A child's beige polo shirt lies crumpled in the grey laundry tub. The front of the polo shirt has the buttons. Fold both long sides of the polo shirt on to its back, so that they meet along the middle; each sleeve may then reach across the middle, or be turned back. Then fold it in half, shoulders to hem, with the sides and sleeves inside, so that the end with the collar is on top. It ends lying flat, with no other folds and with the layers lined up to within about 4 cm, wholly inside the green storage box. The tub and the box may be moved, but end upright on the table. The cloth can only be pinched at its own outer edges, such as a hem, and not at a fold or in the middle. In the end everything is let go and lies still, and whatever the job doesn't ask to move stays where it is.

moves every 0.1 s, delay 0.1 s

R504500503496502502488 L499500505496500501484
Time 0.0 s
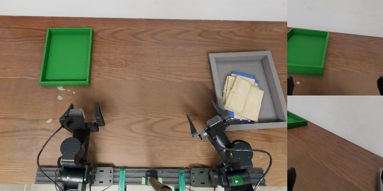C571 R554675297457504590586471543095 L453683303496513599599490505094

R508500507493504505488 L498499510492500501484
R518499514484508511460 L496499523480500503460
R525492520479512517465 L493488533475500504465
R528486524476515521460 L492483543471501505482
R528486526475516524474 L492485546470502505500
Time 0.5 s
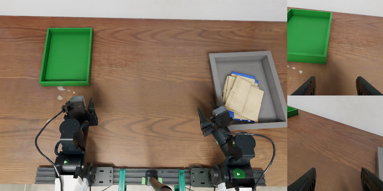C571 R563680303469525592594491534037 L451687311494545589599495509044

R530489527475518525488 L492490548470502504500
R531489528476521525500 L491492550471502503500
R531490528477523525500 L490497551471503502500
R532490529478525524500 L489502552471503501500
R536492531479528522500 L489507553471503500500
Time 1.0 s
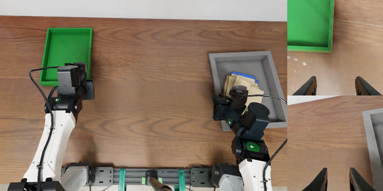C571 R575683314481556581595530502025 L448691327494586550600503507044

R537494531479531521500 L489514553470503499500
R539496532480533519500 L489518553471503498500
R540498532480535518500 L489522552473502497500
R542501532480536516500 L491518543481502497500
R542502532480537515500 L493514534489501498500
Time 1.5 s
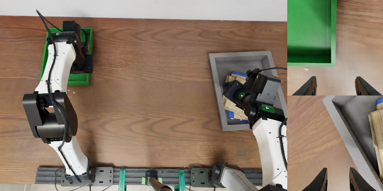C571 R589687325491579560576544453025 L445700345497600504600503504044

R543505533481538513500 L495505521496501498500
R543507533482539511500 L496500515
R543509532481540509500 L496499508
R543511532481541508500 L496501506
R544513533482541506500 L497502504
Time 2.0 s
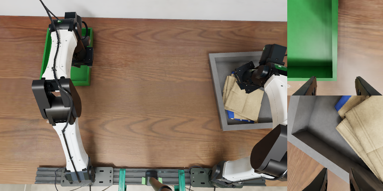C571 R603694336497595531538530412025 L444701349498600500600502503044

R544515532482542505500 L497502504
R543516531482541503500 L497503503
R542517530482540501500 L498502502
R534513525487532499500
R528510520492525497500
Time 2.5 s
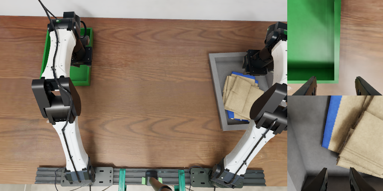C571 R617703348496600501491501400025 L443701350499600500600501503044

R518502511497516497500
R513498507500510496500
R508497502500505497500
R507499501500503497500
R507501500499502497500
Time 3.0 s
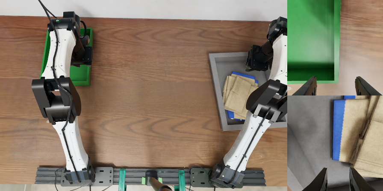C571 R620703351497600500479499402025 L443701350499600500600501503044

R506502499499502497500
R506502500
R504501500
R503501500
hold
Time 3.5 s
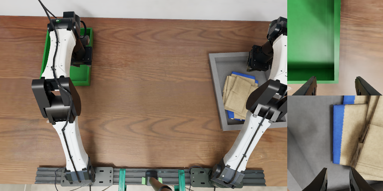C571 R621704350499600498477498403025 L443701350499600500600501503044

hold
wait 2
R503504501499500501500 L500505500
R507509501498501502500 L500509500
R511521501496501502500 L501521498
R512529500495501502500 L501530497
